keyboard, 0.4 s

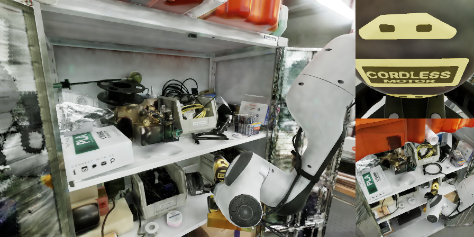R 164 423 629, 5 44 90, 99 7 -10, 37. Camera 572, 0 21 98, 100 0 0

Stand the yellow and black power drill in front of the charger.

> a12 f7 w46 i3 q3 x37
